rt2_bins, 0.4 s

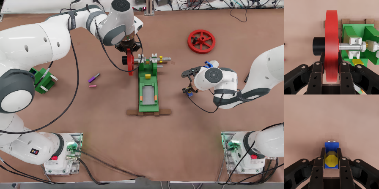R 325 -241 38, 17 5 -98, 32 -95 1, 23. L 493 119 211, 6 0 -100, 0 -100 0, 23. Camera -47 30 1042, 33 2 -94, -1 -100 -3

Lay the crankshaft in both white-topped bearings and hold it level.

0 128 128 128 128 128 128 255 128 128 128 128 128 128 254
